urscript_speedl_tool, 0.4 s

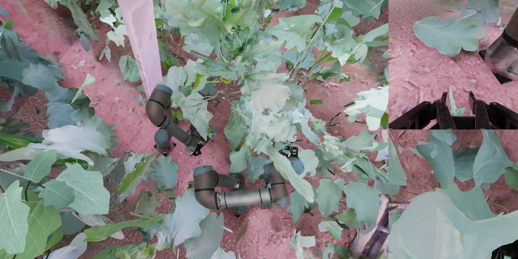R 604 1324 346, 33 86 38, -77 1 64, 88. L -34 1715 500, -55 78 -30, -54 -5 84, 44. Camera 1758, 0 92 38, 100 0 0

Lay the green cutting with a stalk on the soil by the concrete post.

speedl(in_tool([0.000, 0.000, 0.000, 0.00, 0.00, 0.00]), a=5) # right
rq_move(0) # right
speedl(in_tool([0.003, 0.003, 0.009, 0.00, 0.06, -0.03]), a=5) # left
rq_move(127) # left
